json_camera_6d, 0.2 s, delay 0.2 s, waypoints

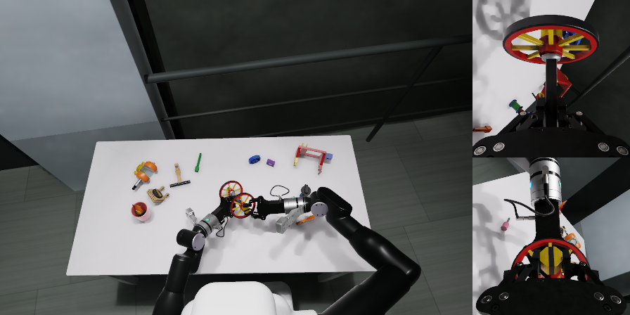R 43 191 1129, -97 11 21, -18 -92 -36, 24. L -5 169 1213, 58 -44 68, -25 -90 -37, 12. Camera 1277, 0 -46 -89
{"right": {"position": [0.043, 0.191, 1.129], "rotation": [-0.151, 0.386, -0.910, -0.180, -0.916, -0.359], "gripper": 0.024}, "left": {"position": [-0.005, 0.169, 1.213], "rotation": [-0.778, -0.045, 0.627, -0.248, -0.895, -0.371], "gripper": 0.012}}

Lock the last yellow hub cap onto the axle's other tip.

{"right": {"position": [0.045, 0.193, 1.124], "rotation": [-0.154, 0.384, -0.910, -0.175, -0.917, -0.357], "gripper": 0.008}, "left": {"position": [-0.006, 0.169, 1.213], "rotation": [-0.780, -0.051, 0.624, -0.242, -0.895, -0.376], "gripper": 0.000}}
